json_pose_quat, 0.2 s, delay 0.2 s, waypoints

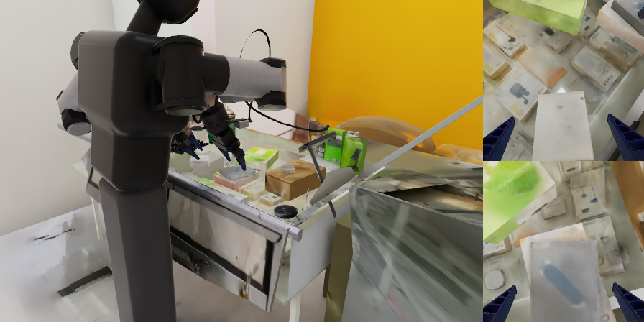R 338 4 67, 48 -7 -87, -15 -99 0, 103. L 322 217 52, 52 -47 -71, -67 -74 0, 99. Camera -399 -875 523, 61 71 -36, 76 -65 0
{"right": {"position": [0.338, 0.004, 0.067], "rotation": [0.017, 0.965, -0.074, 0.250], "gripper": 0.103}, "left": {"position": [0.322, 0.217, 0.052], "rotation": [0.136, 0.864, -0.331, 0.354], "gripper": 0.099}}

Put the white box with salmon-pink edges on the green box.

{"right": {"position": [0.339, 0.005, 0.064], "rotation": [0.020, 0.964, -0.076, 0.253]}, "left": {"position": [0.322, 0.217, 0.053], "rotation": [0.137, 0.863, -0.330, 0.356]}}
